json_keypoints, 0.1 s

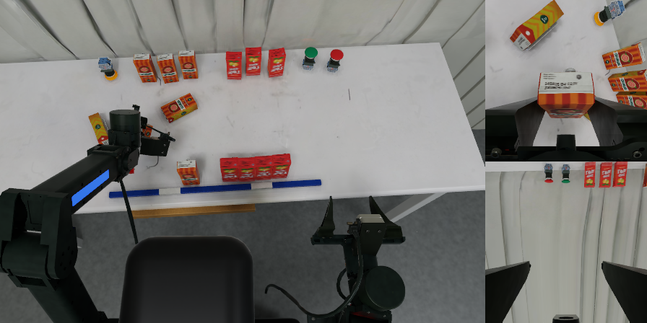R 253 -269 261, 100 -1 -8, 1 100 0, 79. L 499 243 119, 66 22 -72, 75 -32 58, 47. Camera 61 -48 927, 39 -1 -92, -2 -100 0
{"right": {"points": [132.9, -267.8, 270.8, 251.8, -318.9, 260.9, 253.2, -220.0, 261.2]}, "left": {"points": [420.6, 216.5, 205.7, 524.5, 232.0, 138.6, 474.2, 253.8, 99.5]}}

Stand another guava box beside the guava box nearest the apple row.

{"right": {"points": [132.9, -267.7, 270.7, 251.8, -319.3, 260.9, 253.3, -219.7, 261.3]}, "left": {"points": [415.0, 212.6, 211.3, 511.6, 219.0, 136.1, 481.2, 253.3, 116.5]}}
